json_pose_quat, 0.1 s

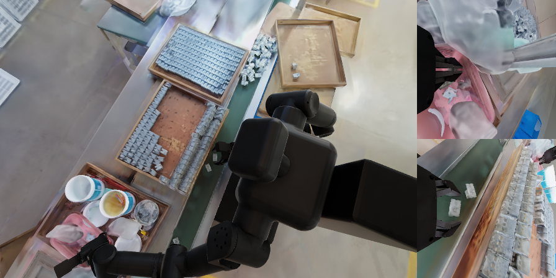R 189 -62 3, 56 40 -73, 52 -85 -7, 63. L 529 605 71, 32 51 -80, 85 -53 0, 6. Camera 136 148 1101, 11 -25 -96, -91 -40 0
{"right": {"position": [0.189, -0.062, 0.003], "rotation": [0.129, -0.899, -0.238, -0.343], "gripper": 0.063}, "left": {"position": [0.529, 0.605, 0.071], "rotation": [0.154, -0.830, -0.460, -0.275], "gripper": 0.006}}

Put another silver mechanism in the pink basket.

{"right": {"rotation": [0.130, -0.899, -0.239, -0.344], "gripper": 0.023}, "left": {"gripper": 0.021}}
